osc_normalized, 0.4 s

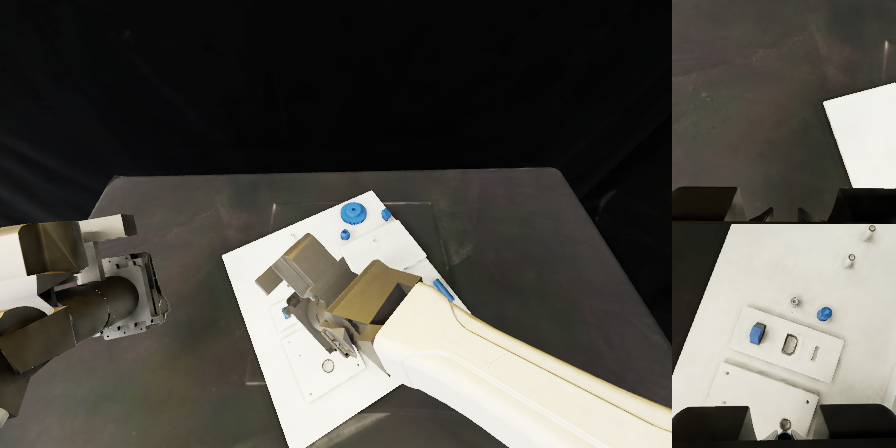R 292 30 59, 29 28 -92, 70 -71 0, 9. L 329 300 113, 57 9 -82, 15 -99 0, 21. Camera 173 26 553, 56 -3 -83, -7 -100 -1

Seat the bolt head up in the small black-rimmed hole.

[-0.008, -0.010, -0.011, -0.016, 0.010, 0.000, 1.00, 0.000, 0.000, 0.000, 0.000, 0.000, 0.000, 0.41]
